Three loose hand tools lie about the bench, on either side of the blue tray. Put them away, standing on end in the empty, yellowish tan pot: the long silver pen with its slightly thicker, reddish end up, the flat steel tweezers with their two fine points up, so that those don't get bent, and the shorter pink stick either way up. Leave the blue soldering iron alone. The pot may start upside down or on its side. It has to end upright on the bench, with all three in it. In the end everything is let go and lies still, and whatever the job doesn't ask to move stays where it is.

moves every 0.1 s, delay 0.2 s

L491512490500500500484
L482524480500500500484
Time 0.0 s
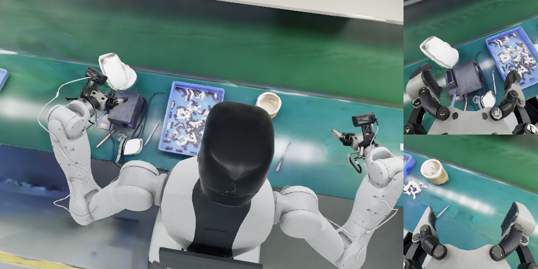C573 R637791346481558580597500523121e620791234 L418784383543554572586499449120e402792271

L473538471496500502473e505492462
L469544466493501504481e498482459
L466550463489502508472
L467549464488502510481
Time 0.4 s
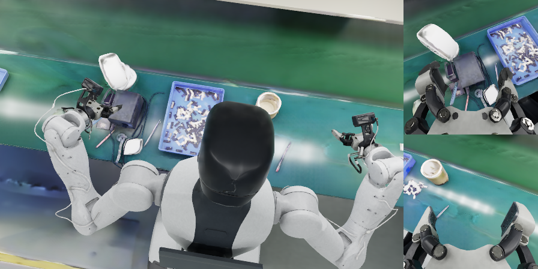C573 R637791346481558580597500523121e620791234 L411795374543556570585501447095e404791263

L468549466487503511473e493479479
L469549466487503511481e491477482
L471551466485504512473
L473551469486504512481
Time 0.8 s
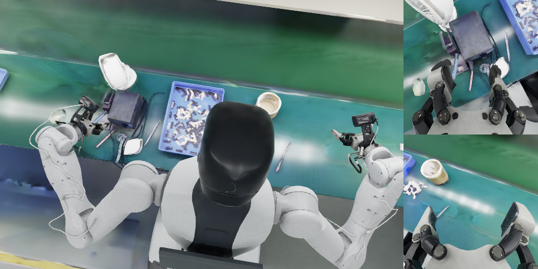C573 R637791346481558580597500523121e620791234 L397815360536573558582505443061e403784253

L477548473487504512480
L480548473486503512488
L486542482489503510493
L490537489492503508500e491491506
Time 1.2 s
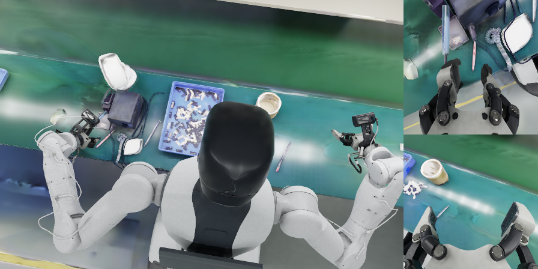C573 R637791346481558580597500523121e620791234 L385835348523588541578509438033e398774249

L495530496494502507500e487487509
L498527496493502506500
L501515499496501503500
L501504501e496496503
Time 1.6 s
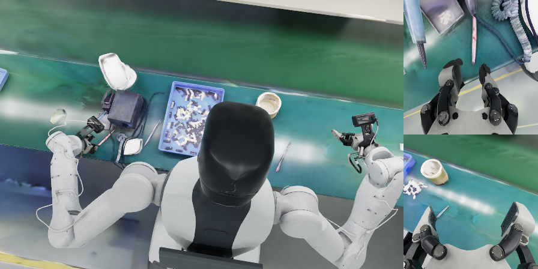C573 R637791346481558580597500523121e620791234 L381848344513594531575511435029e395772251

Le497495501
hold
hold
hold
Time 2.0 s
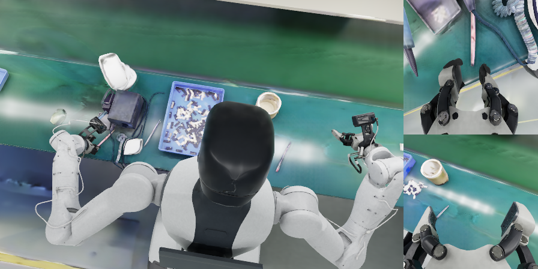C573 R637791346481558580597500523121e620791234 L381852344511595528575511434029e394771253

hold
L501501501
L503501501
L503502502500501499500e491484503
L503502502e488479505
L501504498
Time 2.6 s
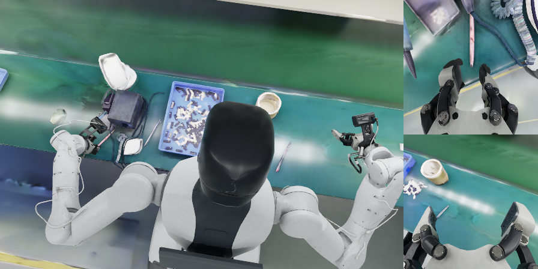C573 R637791346481558580597500523121e620791234 L382852344511595528574511434029e394771253

L502505498
L502504500e493486505
L501504501e491483506
L500505498
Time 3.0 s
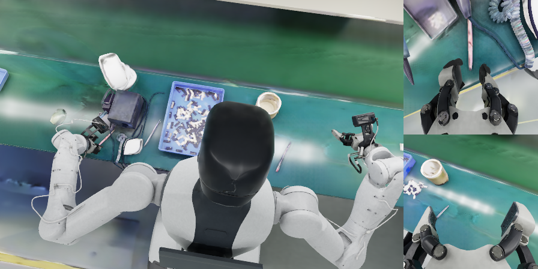C573 R637791346481558580597500523121e620791234 L384853345512595528574510434029e390765255

L500505498
L500504501
L500504502e494489506
L500504501e494487507
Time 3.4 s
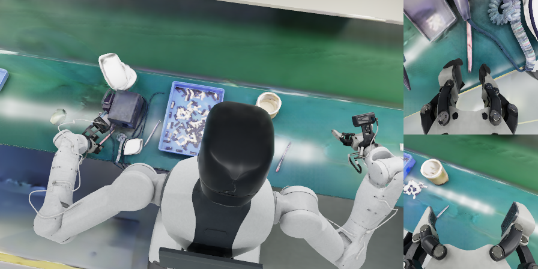C573 R637791346481558580597500523121e620791234 L384855345512595528574510433029e388761257

L499504497
L499504498
L499503500
L499503501
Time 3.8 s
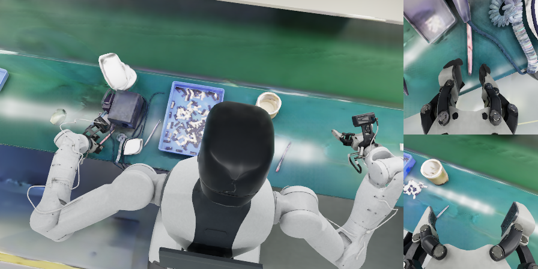C573 R637791346481558580597500523121e620791234 L384856346512595528574510433029e387759259

L499502501e496493505
L499502501e496492505
L499503499
L499503499
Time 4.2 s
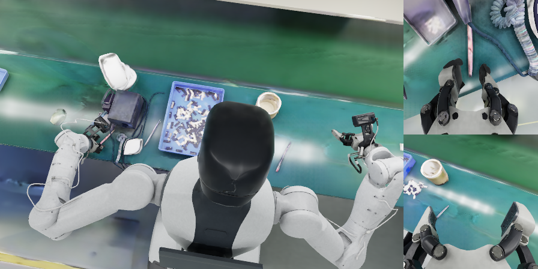C573 R637791346481558580597500523121e620791234 L384857347512595528574510434029e386758260

L500503500
L499503501
L499503500
L499503500
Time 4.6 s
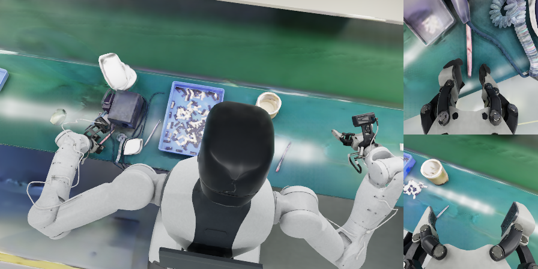C573 R637791346481558580597500523121e620791234 L385858346512595528574510433029e385757261

L499503500e498495503
L499502500e498495504
L499503499
L499503499
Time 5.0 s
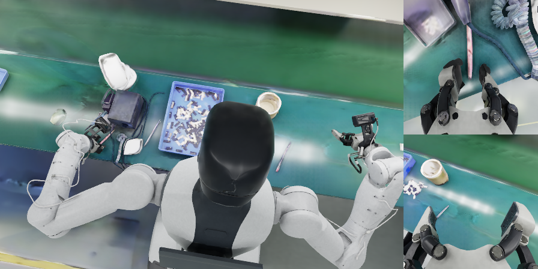C573 R637791346481558580597500523121e620791234 L385859347512595528574510433029e385757262

L500500500
L500500500
hold
hold
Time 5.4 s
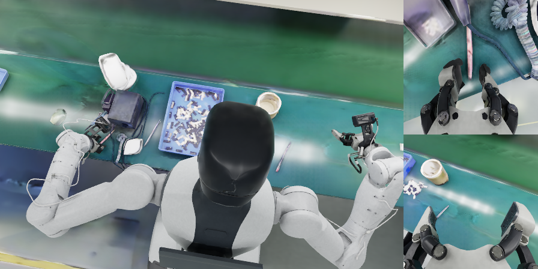C573 R637791346481558580597500523121e620791234 L385859347512595528574510433029e385756262

L500500500501501500471
L500500500501501500471
L499500499500500500484
L499500499500500500495
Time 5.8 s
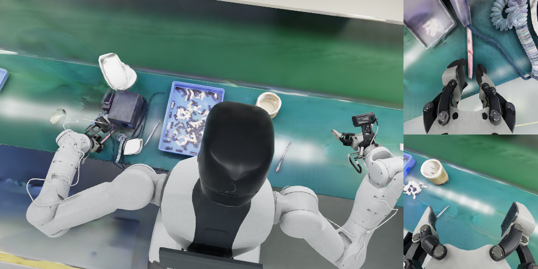C573 R637791346481558580597500523121e620791234 L385858347512595529573511433012e385756262

L500500500500500500495
L500500500500500500495
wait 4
L493499493
L487498486
L482499481
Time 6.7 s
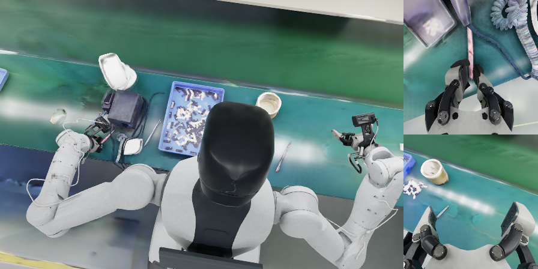C573 R637791346481558580597500523121e620791234 L384858347513595528573510433006e385756262

L481499481
L483493482
L485486484e503488487
L500475493e504486487
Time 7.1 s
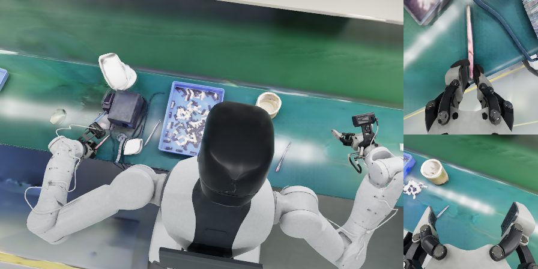C573 R637791346481558580597500523121e620791234 L379858341513595528573510433006e386755257

L514467499
L535464508
L548465513
L557470516e504508495
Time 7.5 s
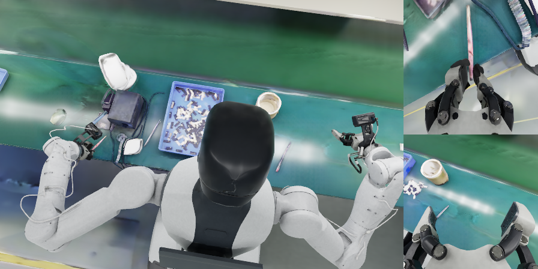C573 R637791346481558580597500523121e620791234 L380847337512595528574510434006e388751251

L558474515e502515500
L561476518499508501495
L561478518497516503495
L561479519496522506495
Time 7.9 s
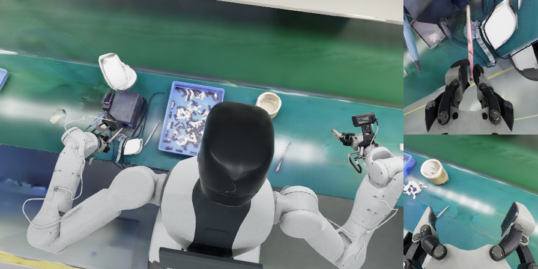C573 R637791346481558580597500523121e620791234 L402835342512596527573510433006e388752252

L560481518495525507495e481491566
L562482518495527508495e486485579
L561482518496528509495
L560483518497530510495
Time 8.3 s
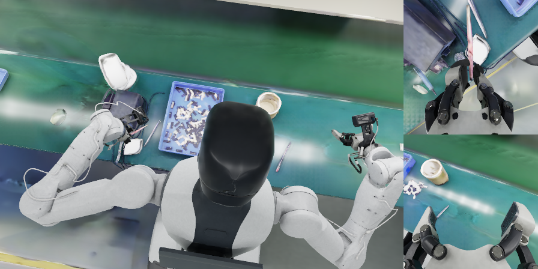C573 R637791346481558580597500523121e620791234 L427828349510598516549509413006e382747274

L559485518498530511495
L558486518499531513495
L559486519500532513495
L560487519502533513495
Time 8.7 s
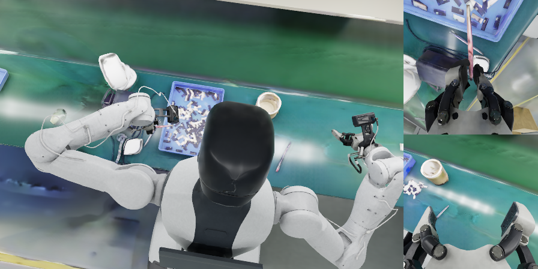C573 R637791346481558580597500523121e620791234 L451821356501600508508508401006e388734312

L559488519503533513495
L558488517504533512495e575470543
L558488518505533511495e575472530
L555488519508533511495
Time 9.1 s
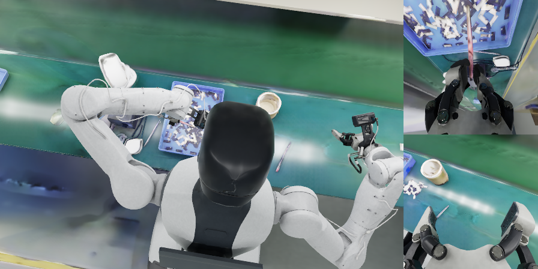C573 R637791346481558580597500523121e620791234 L475816363488598513460507408006e414722340

L555489518509532510495
L555491515509532508495
L554492515510532507495e549491502
L552493513510532506495e542492499
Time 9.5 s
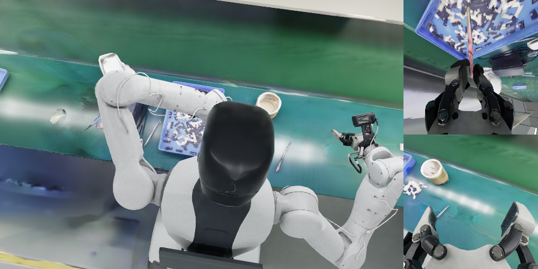C573 R637791346481558580597500523121e620791234 L498811371483594531421507439006e440714349

L550491514512532506495
L549493513512531504495
L549495510511532502495
L546496509510531500495e514494496
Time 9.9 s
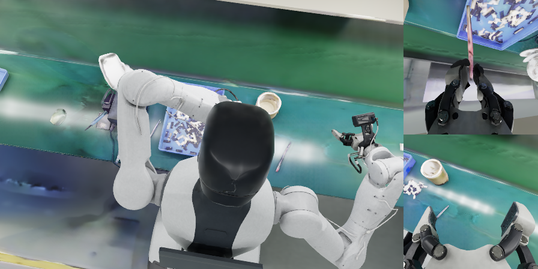C573 R637791346481558580597500523121e620791234 L520807378496585552402505483006e455713349

L542495511512531500495e512490495
L540496511512531498495
L538497510511531497495
L535498510511531496495e512482490
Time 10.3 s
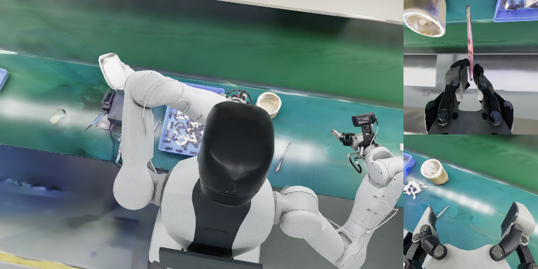C573 R637791346481558580597500523121e620791234 L538805383521576561404505526006e459714349

L533498511511530495495e512486491
L526499511510528495495
L521501510508525495495
L514503507506521495495
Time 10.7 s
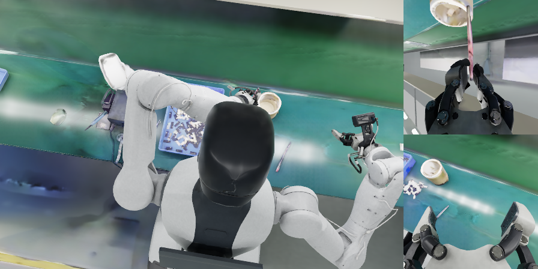C573 R637791346481558580597500523121e620791234 L557803386558562553431504572006e463709347

L511504505504518495495
L506504504503515496495
L503503504503512496495
L500502503501506498495
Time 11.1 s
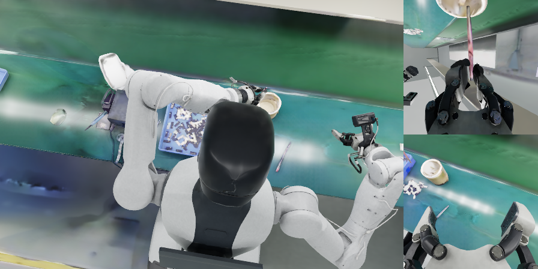C573 R637791346481558580597500523121e620791234 L564803387576553537454502589006e463711348

L499502503
hold
hold
hold
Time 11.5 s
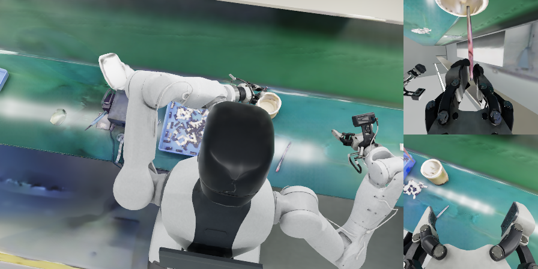C573 R637791346481558580597500523121e620791234 L565804388581550530464502593006e462713349

hold
L517500505
L534501511
L538517509
L531535508
L517547503
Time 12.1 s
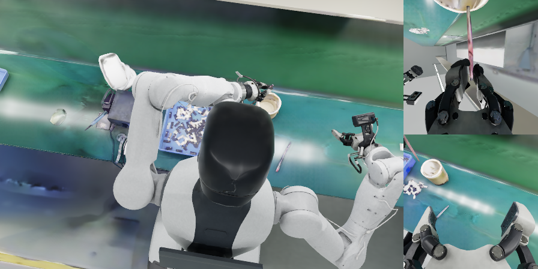C573 R637791346481558580597500523121e620791234 L573805391581550530464501593006e468718349

L506547500
L501541499
L501535498
L501526499
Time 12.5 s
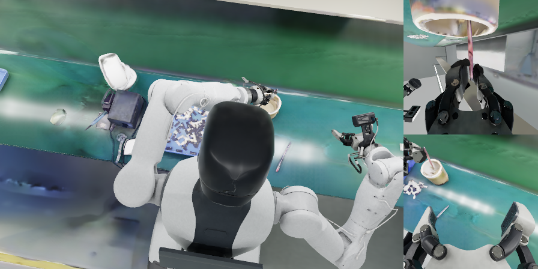C573 R637791346481558580597500523121e620791234 L579822393581550530464502593006e476732350

L501520499
L501510499
L501503498e506501498
L502500499500500499521e505498498
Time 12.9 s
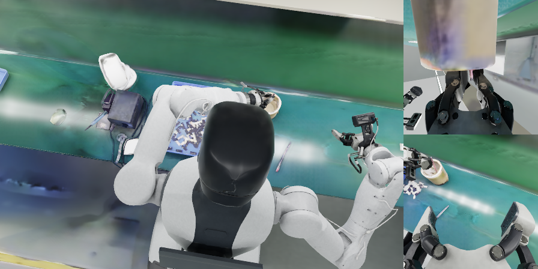C573 R637791346481558580597500523121e620791234 L579831393581550530464502593006e478740350

L502499499501500500521
L501499500500500500516
hold
hold
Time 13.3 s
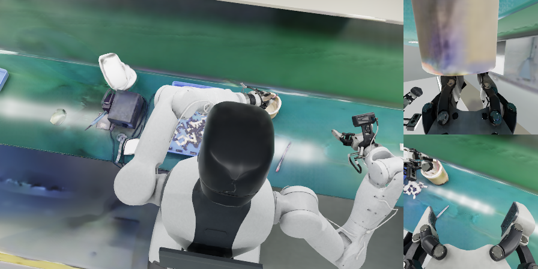C573 R637791346481558580597500523121e620791234 L579832393581550531464502593022e479741350

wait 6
L488486497500491502500
L476472493499482504500
L466465488496476506500
L458465486494470507500
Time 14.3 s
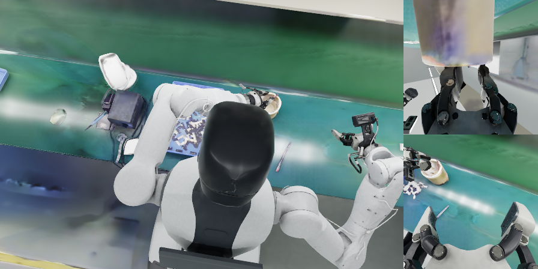C573 R637791346481558580597500523121e620791234 L575829393576552539454501589025e478736350

L455472484493469506500
L456477484493469505500
L455484486492468505500
L457487487492468503500e495493499
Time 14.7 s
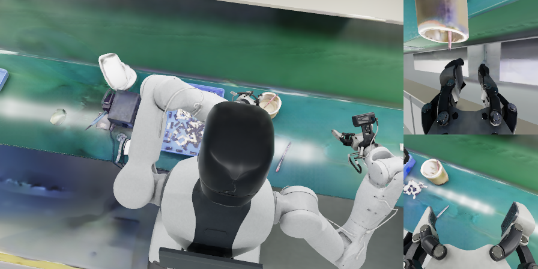C573 R637791346481558580597500523121e620791234 L556817390546562563419500559025e470722350

L457493488491468502500e501489496
L454491491492467503500
L454494490491466501500
L455496492491466499500e508473488
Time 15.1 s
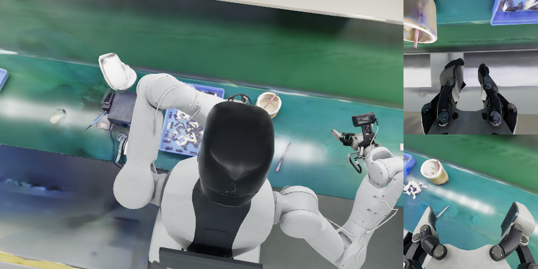C573 R637791346481558580597500523121e620791234 L536814385510573568401500514025e468719350

L456498495492467498500e506471487
L455498497494468499500
L454501496494468497500
L455503496493467496500
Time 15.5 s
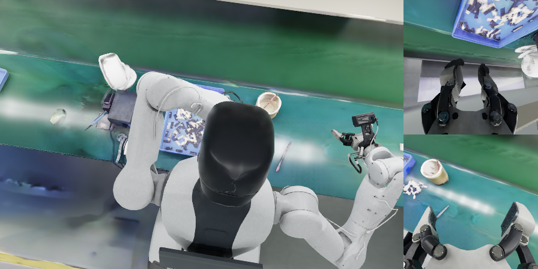C573 R637791346481558580597500523121e620791234 L515814380479582553407499464025e469712347

L454506496493466495500
L455508496494466494500
L455510495495466493500
L456511495495466492500
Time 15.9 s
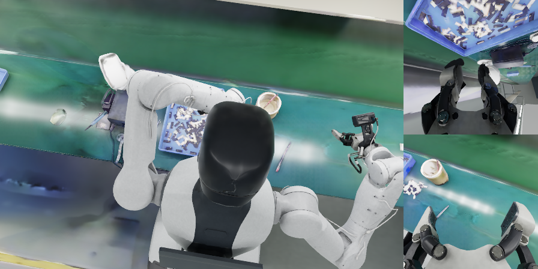C573 R637791346481558580597500523121e620791234 L497816377464589529435498424025e461709347

L456514493496466491500
L457515493497466491500e458503499
L458517492497466491500e456506496
L459518494499466491500
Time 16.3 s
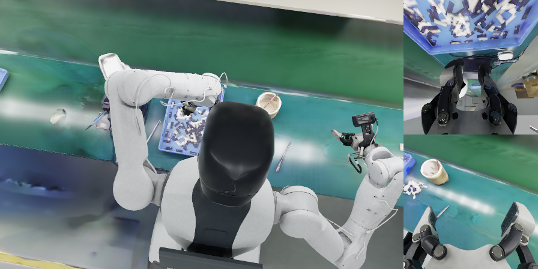C573 R637791346481558580597500523121e620791234 L479821374467594505479498402025e446710348

L460521493500466490500
L462522492500466490500
L464524492501466491500
L466527492503466492500
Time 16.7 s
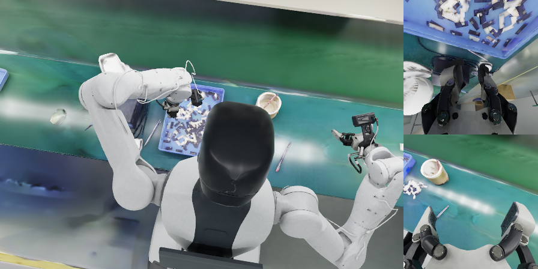C573 R637791346481558580597500523121e620791234 L463829371482598492529497404025e427714345

L471528492503469493500
L476528492503472493500
L483527494503476494500
L487527494503479495500
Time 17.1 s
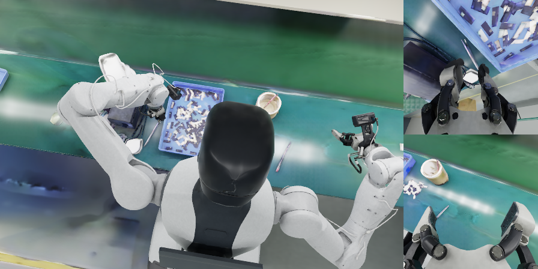C573 R637791346481558580597500523121e620791234 L452838370496600491565496424025e412719339

L493524496503483497500e485520492
L495522495502486498500
L500512497501492498500
L499504498
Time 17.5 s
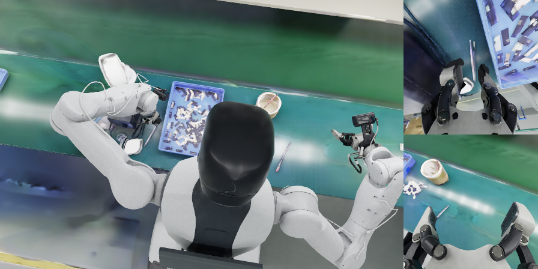C573 R637791346481558580597500523121e620791234 L447849369505600498586495450025e403727335

hold
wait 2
L501508498
L503514496
L502515495
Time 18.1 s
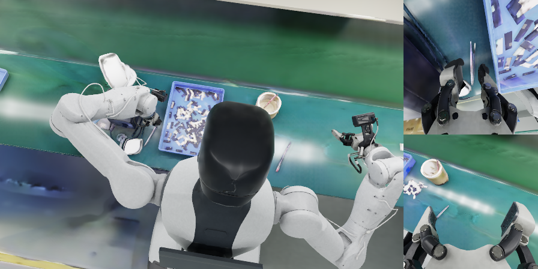C573 R637791346481558580597500523121e620791234 L447852368506600499588494454025e403730334

L502513497
L501508499
L501503499
hold
